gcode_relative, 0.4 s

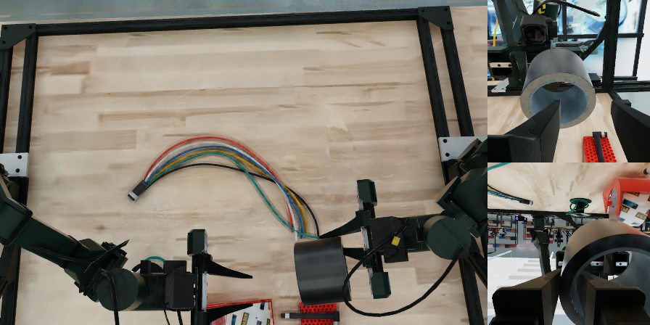R -137 -149 152, -3 97 -25, -100 -4 -4, 16. L -210 -10 179, -3 -100 -1, -100 3 -2, 37. Camera -234 -5 953, 29 -1 -96, -4 -100 0

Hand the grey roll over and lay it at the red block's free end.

T1 G91 G1 X-8.7 Y-18.6 Z-11.9 A-10.6 B-1.2 C1.2 S0.0
T2 G91 G1 X0.0 Y19.1 Z8.8 A7.1 B-0.5 C-0.8 S37.7
